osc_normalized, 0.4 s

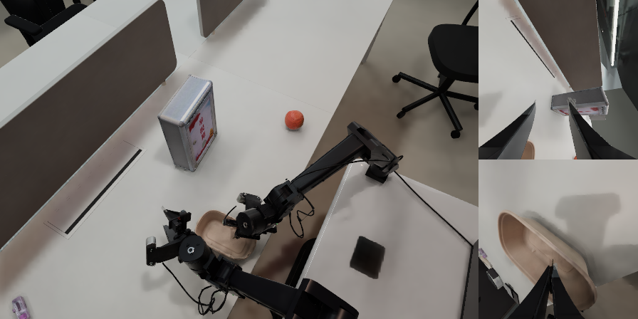R 275 170 51, 40 27 -87, -72 -49 -49, 5. L 431 276 170, 94 -22 -26, 14 -46 88, 52. Camera 104 419 956, 30 -44 -85, -83 -56 0

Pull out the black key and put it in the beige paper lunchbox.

[0.000, -0.001, -0.039, -0.010, -0.001, -0.008, 0.57, 0.000, 0.000, 0.000, 0.000, 0.000, 0.000, -0.20]
